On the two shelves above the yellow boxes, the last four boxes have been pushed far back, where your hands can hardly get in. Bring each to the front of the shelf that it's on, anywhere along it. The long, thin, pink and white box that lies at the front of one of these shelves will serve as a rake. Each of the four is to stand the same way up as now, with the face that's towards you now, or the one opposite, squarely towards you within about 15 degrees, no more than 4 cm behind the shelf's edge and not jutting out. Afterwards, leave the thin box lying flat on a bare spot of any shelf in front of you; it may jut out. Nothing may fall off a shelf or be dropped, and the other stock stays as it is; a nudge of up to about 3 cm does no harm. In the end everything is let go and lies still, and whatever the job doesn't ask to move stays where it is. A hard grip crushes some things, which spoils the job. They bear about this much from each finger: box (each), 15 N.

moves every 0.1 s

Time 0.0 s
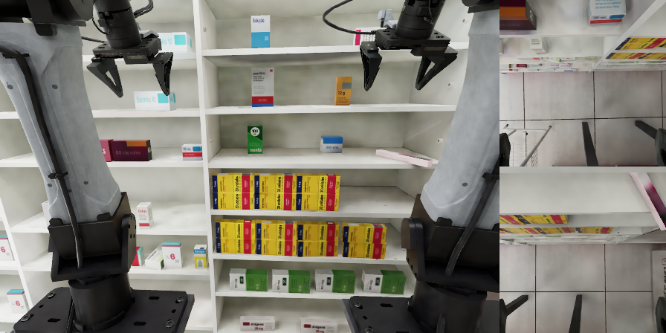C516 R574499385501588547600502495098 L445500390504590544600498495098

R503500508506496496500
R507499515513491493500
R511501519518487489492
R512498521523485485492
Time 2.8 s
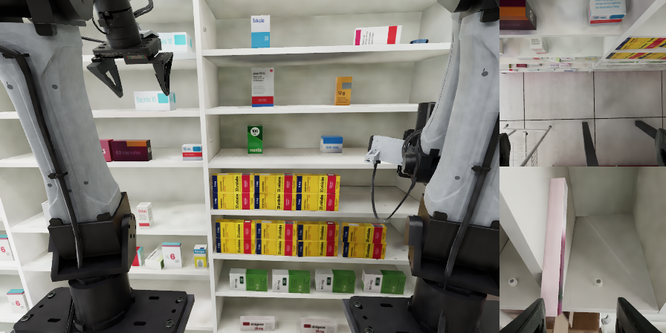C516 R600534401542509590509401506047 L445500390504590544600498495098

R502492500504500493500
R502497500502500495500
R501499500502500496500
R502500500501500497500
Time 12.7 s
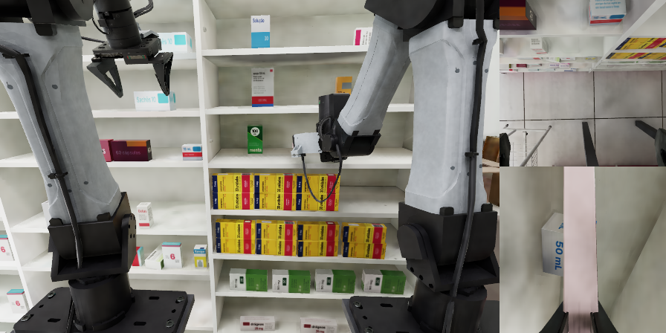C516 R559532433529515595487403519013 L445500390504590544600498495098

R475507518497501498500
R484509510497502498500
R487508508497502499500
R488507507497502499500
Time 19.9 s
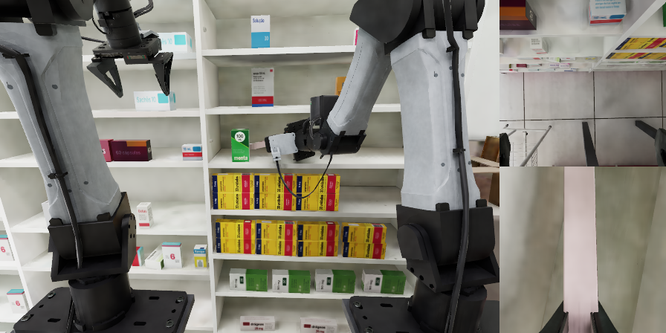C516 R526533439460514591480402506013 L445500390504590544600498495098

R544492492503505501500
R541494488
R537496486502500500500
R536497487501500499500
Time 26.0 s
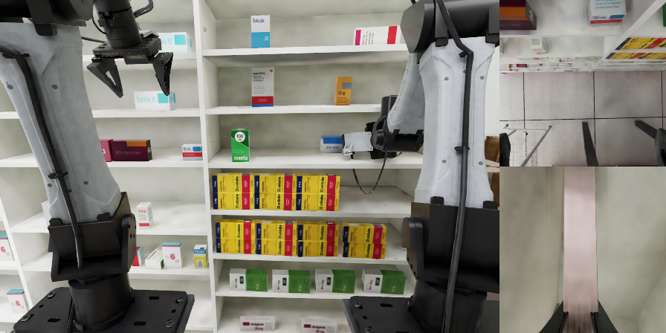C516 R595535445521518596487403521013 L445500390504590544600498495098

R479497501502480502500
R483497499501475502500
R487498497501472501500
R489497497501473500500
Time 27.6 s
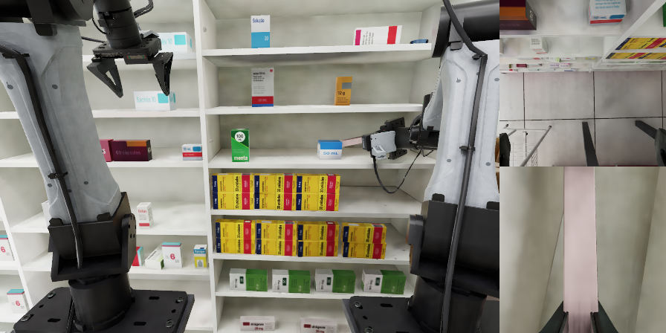C516 R587532438454514588480402505013 L445500390504590544600498495098

R491502487499489502500
R494501488499491502500
R497499490500496501500
R498497491500500500500
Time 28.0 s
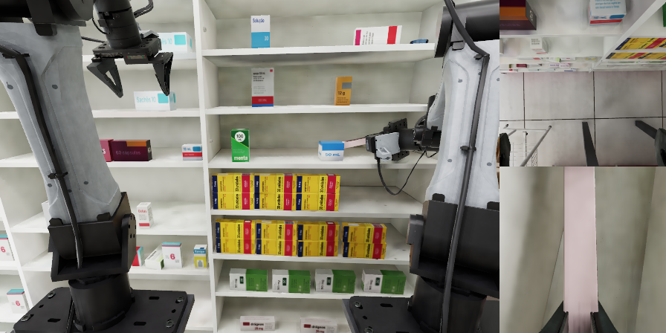C516 R587533435449514585480402504013 L445500390504590544600498495098

R497497493
R497497493
R497494495
R497493495
R497493495
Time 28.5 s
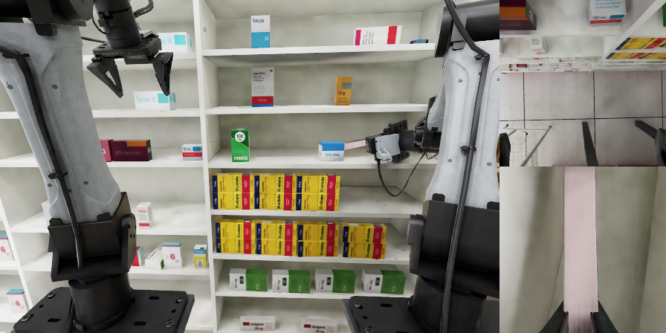C516 R587534435449514585481402505013 L445500390504590544600498495098

R497493495
R498493496
R498495497
R499498498
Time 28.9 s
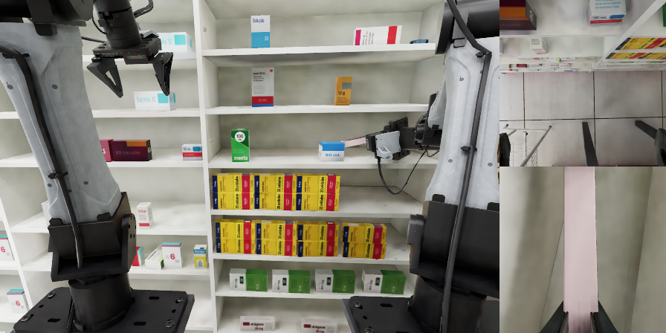C516 R587532434449514585480402504013 L445500390504590544600498495098

hold
hold
hold
R505498505501507500500
R511496510502514499500
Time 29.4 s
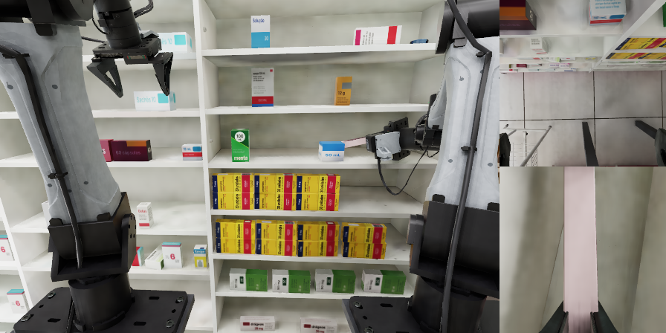C516 R587532434452514586480402504013 L445500390504590544600498495098

R519494506502518499500
R527491500503519500500
R532490491502519500500
R537490485502519501500
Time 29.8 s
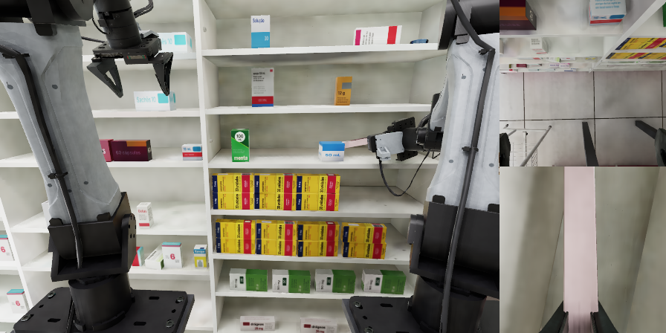C516 R592532433464513592480402506013 L445500390504590544600498495098

R537490478501517501500
R532489474500514501500
R514491469498506504500
R499493465496499506500
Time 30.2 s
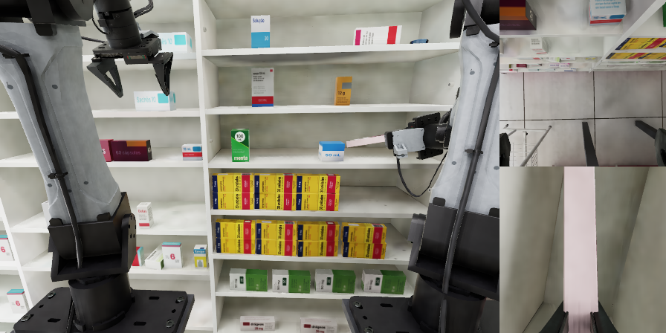C516 R603528423480513597481402509013 L445500390504590544600498495098

R488492463495494506500
R482490462496492505500
R478489464497492504500
R475490466497492504500
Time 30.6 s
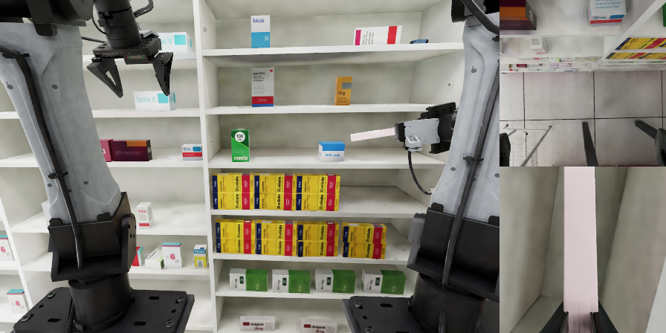C516 R601522412477513596482402509013 L445500390504590544600498495098

R470490470496492505500
R467488472495492505500
R472493480495494505500
R468486482495493505500
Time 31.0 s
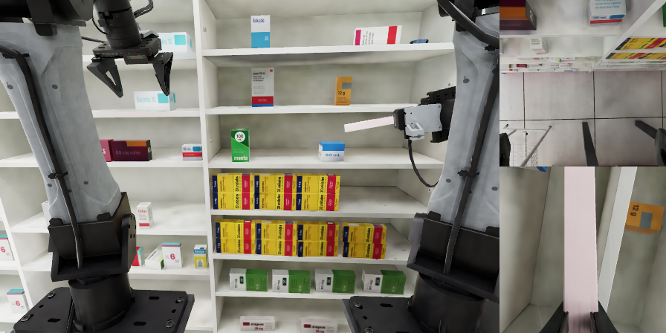C516 R592514403472513595481402508014 L445500390504590544600498495098

R462481483494493506500
R465471491494497505500
R470463501495502503500
R481464514496507503500
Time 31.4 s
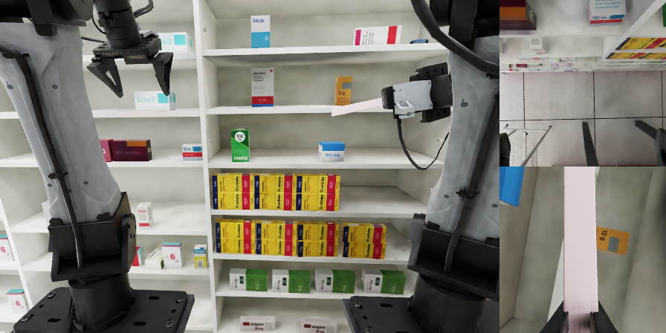C516 R581502399469513594480402507014 L445500390504590544600498495098

R488470521496511503500
R493477530498516503500
R495479536500520502500
R496482541503523502500
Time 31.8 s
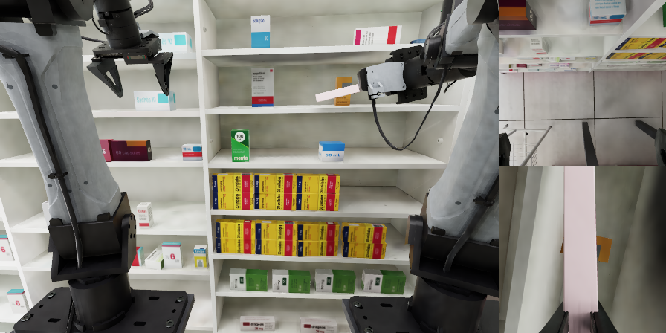C516 R573495406477514596480402510014 L445500390504590544600498495098

R498483545505525502500
R502485543505525502500
R500486542505524502500
R497485540506522501500
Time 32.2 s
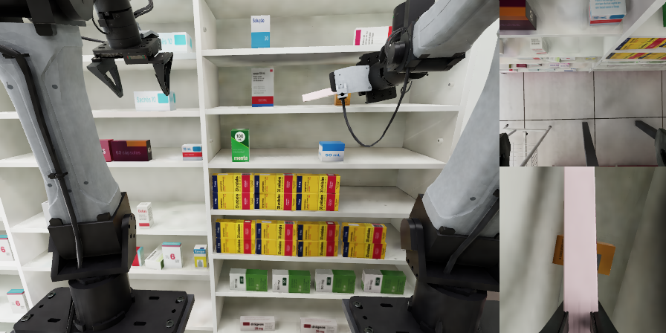C516 R568495417491515598482403513014 L445500390504590544600498495098

R494485537506520501500
R494487532505516502500
R496487527505513502500
R496486522505510502500
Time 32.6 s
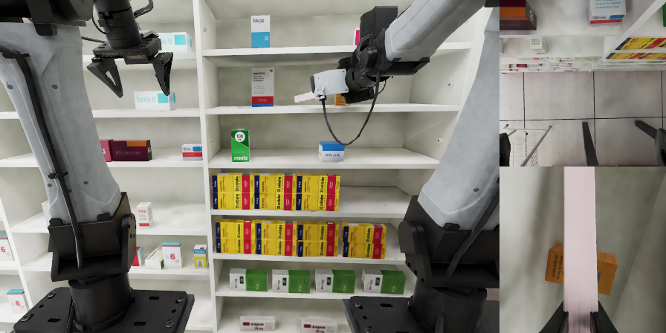C516 R563496427504515599483403515014 L445500390504590544600498495098

R495487520505508502500
R496488515505506502500
R495490512504503502500
R494491510503501502500
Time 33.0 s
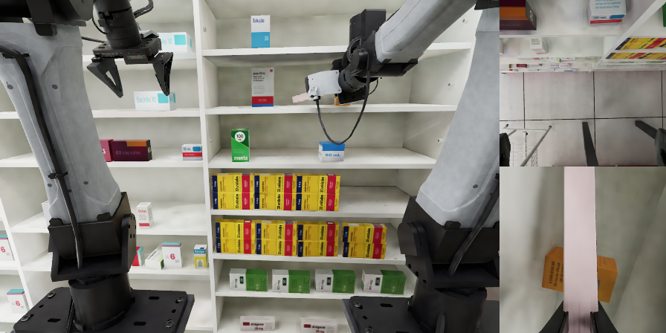C516 R562496430508515599483403516014 L445500390504590544600498495098

R492492510503499502500
R490493511502498501500
R489496511501497501500
R488496511501497501500
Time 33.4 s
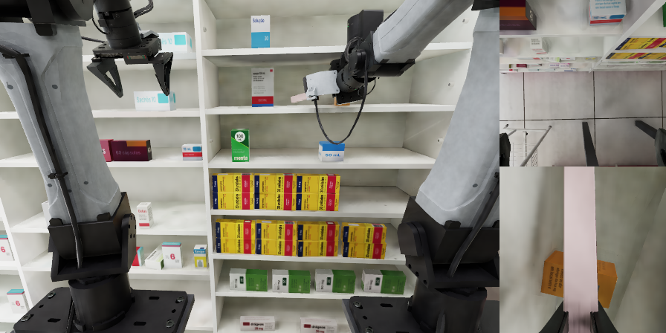C516 R561496431507515599483403516014 L445500390504590544600498495098

R490495510
R491495508
R493495508
R493495508
R494495507
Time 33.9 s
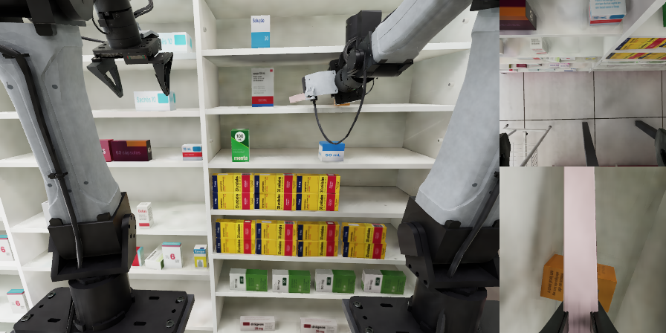C516 R560496431506515599483403516014 L445500390504590544600498495098

R493495508
R495496506
R497497504
R499498501
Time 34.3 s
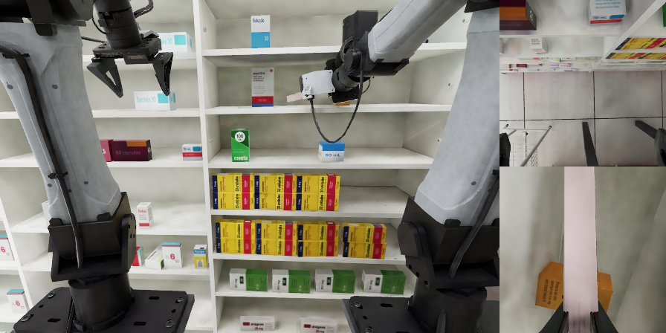C516 R558496433505515599483403515014 L445500390504590544600498495098

R500498501
R500498500
R501498500
R500498500
R501498500
R500498500
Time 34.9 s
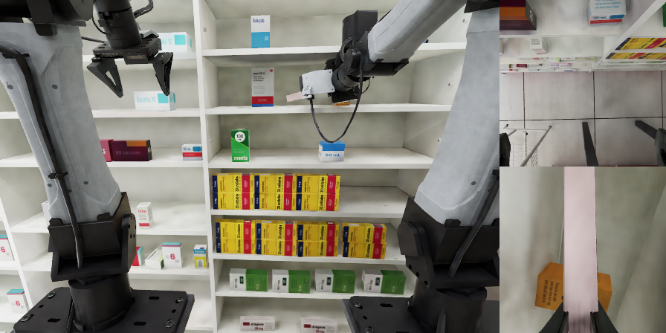C516 R558495433505515599484402515014 L445500390504590544600498495098

hold
hold
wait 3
R501499505500504500500
R501497511501509500500
